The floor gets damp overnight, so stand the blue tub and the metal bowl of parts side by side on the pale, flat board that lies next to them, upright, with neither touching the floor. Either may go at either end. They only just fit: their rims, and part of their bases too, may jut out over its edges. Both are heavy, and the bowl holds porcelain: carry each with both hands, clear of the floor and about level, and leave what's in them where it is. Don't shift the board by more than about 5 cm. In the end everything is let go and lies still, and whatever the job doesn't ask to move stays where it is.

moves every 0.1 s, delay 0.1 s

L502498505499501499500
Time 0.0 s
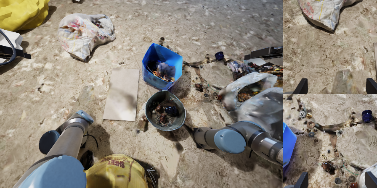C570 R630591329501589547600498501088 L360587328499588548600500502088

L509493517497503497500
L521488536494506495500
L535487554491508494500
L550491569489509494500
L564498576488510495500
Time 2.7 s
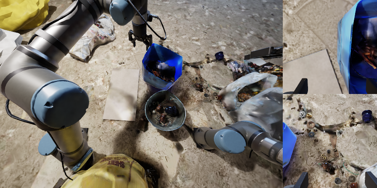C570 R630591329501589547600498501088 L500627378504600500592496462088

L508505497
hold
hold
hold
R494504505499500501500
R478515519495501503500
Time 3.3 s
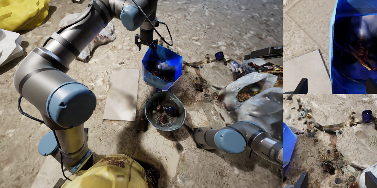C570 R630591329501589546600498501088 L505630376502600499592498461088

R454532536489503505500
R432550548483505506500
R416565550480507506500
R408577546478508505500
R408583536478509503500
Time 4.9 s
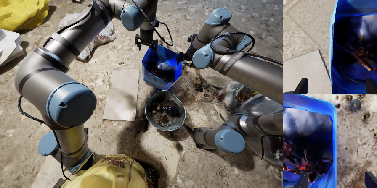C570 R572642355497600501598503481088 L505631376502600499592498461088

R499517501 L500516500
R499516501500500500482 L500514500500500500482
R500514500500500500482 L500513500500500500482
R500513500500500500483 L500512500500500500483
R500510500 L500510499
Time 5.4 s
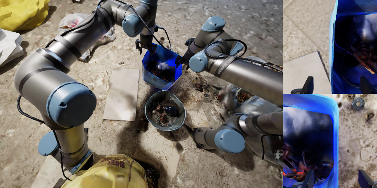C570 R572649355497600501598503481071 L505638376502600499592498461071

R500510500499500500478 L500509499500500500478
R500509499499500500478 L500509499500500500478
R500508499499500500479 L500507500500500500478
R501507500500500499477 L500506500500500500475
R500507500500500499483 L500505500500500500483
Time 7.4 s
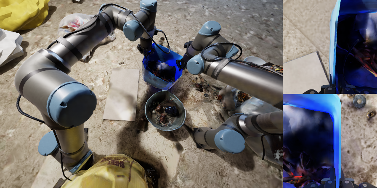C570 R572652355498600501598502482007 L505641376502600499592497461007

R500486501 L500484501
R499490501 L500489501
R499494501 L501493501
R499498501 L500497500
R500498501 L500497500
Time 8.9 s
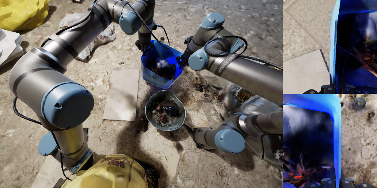C570 R568644355498600501598502481007 L501633376503600499592497461007

R464473499 L465472499
R467477500 L468476499
R472481500 L473479499
R479490502 L480489499
R482497502500498500494 L482496498500499500493
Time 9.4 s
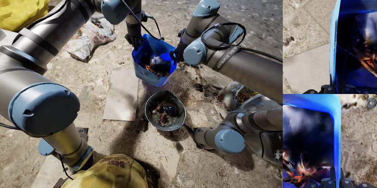C570 R554633355498600501598502482007 L487622376503600499592497461007

R485503503 L484501496500498500493
R485503503500497500494 L484500497500497500493
R485503504 L485501497
R484502503500497500494 L484501497500497500493
R488501503 L488500498
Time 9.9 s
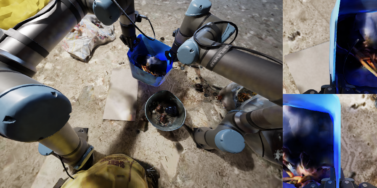C570 R547634356498600501599502485007 L480623375502600498593497464007

R488501503 L488500498
R487502503500498501494 L488500498501498500493
R484503503 L484501497
R484503503500497501494 L484501497501497499493
R484502503 L484501497
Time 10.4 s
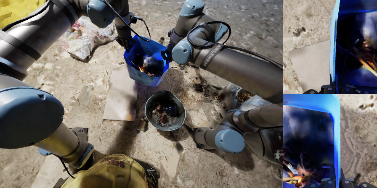C570 R541635357498600501599502488007 L473624373502600499594498467007

R484502503500497500493 L484501497500497499493
R484502503 L485500498
R485503503500497500493 L485501497500498500493
R485503503 L485501497500498500493
R485503503500497500494 L485501497500497500493
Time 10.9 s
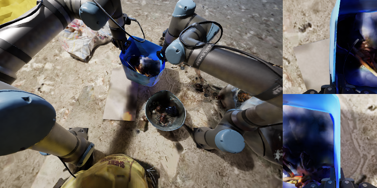C570 R535636358498600500600502491007 L466625372503600499595497470007

R484502503 L484501498
R484502503500497500494 L484501497501498500493
R484503503 L484501497501498500493
R484503503500497500493 L484501497500497500493
R484503503500497500494 L484501497
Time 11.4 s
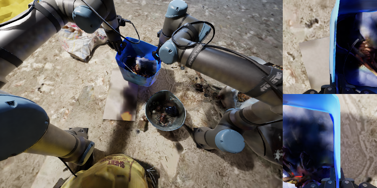C570 R528637359498600500600502495007 L459626371502600499596498474007

R485502503500497500494 L485501497500498500493
R485503503500497500494 L486501497501498500493
R485503503 L485501498501497500493
R484503502500497500494 L484501497
R484502502 L484501497500498499493
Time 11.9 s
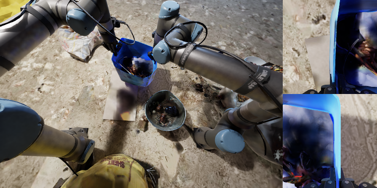C570 R521639360498600500600502499007 L452628369502600499597498478007

R484502503500497500493 L484501497500498499493
R484503503 L484502497500497499493
R484503503500497501493 L485501497
R486503502 L486501497501498500493
R485503503500497500494 L486501498501498500493
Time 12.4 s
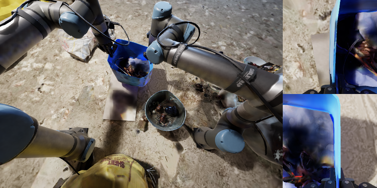C570 R514640361498600500600502503007 L445629368503600499598497481007

R484503503 L485502498500497500493
R483503503500497500494 L484502498
R484503503 L484501497500497500493
R484503503500497500494 L484501496
R483503503 L484501497501497500493
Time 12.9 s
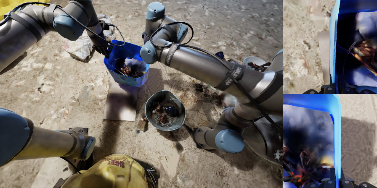C570 R508641362498600500600502506007 L438630366503600499599497485007

R484503503500497500493 L484502497
R485503503 L485502497500498500493
R485503502500497500494 L486502497500498500493
R486504502 L487503498
R487505502500498500494 L488503498501498500493
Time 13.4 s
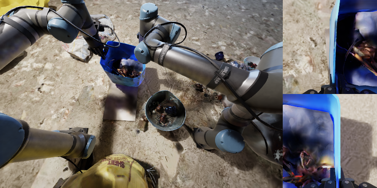C570 R501642364498600500599502510007 L431631365503600499599497488007

R489505502 L489503499
R489504502500498501493 L490502498500498500493
R492502501 L493501499
R494503501 L494502499
R494504501 L495504499
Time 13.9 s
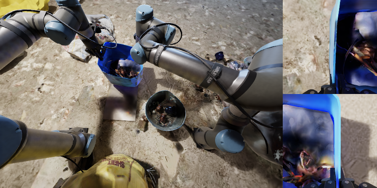C570 R497644364497600500599503512007 L427633364503600499600497491007

R493506502500499500494 L494504499501499500493
R494505502 L495504499
R495504501 L495503499
R495504501 L496503500
R496502501 L497501500
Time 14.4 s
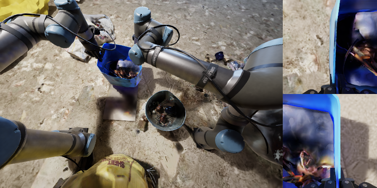C570 R494646365498600500599502513007 L425635364502600500600497492007

R497503501500499500494 L498501500
R498503500 L499502500500499500493
R498504500 L499503500
R498504500 L499503500
R498504500 L498503500
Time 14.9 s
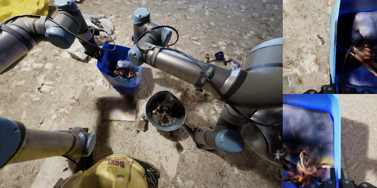C570 R494647365498600500599502514007 L424636363502600500600498492007

R498504500 L499503500
R498503500 L499503500
R499504500 L499503500
R498503500 L499503500
R499503500 L499502500
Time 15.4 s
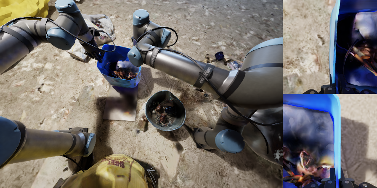C570 R493648365498600500599502514007 L424637363502600500600498493007

R499504500 L500503500
R499504500 L500503501
R499504500 L500503501
R499504500 L500503501
R499503500 L500503500
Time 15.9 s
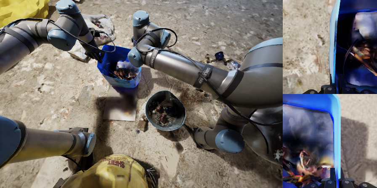C570 R493650365498600500599502514007 L423638363502600500600498493007

R499503500 L500502500
R499502500
R500502500
hold
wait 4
R500502500500500500518 L500501500500500499518
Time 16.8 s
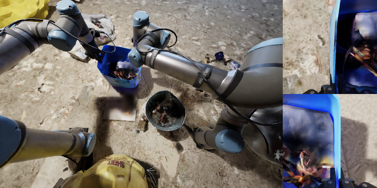C570 R493650365498600500599502514007 L423639363502600500600498493007

R500501500500500500518 L500501500500500499518
R500500500500500500538 L500499499500500500537
R500499499500500500527 L500497499500500500528
R500492499500500500537 L499491499500500500536
R500486499500500500527 L499485501500500500529
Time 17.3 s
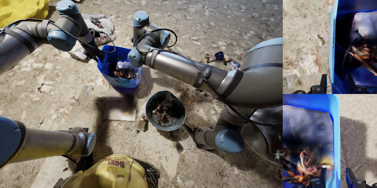C570 R493650365497600500599503514040 L423639363503600500600497493038

R501475500500500500534 L499475501500500500535
R501469500500500500522 L499469501500500500523
R509460493499496501526 L506460492501496499526
R517456485498493503514 L514456483501492497515
R529456474498489505508 L525456470502486495508
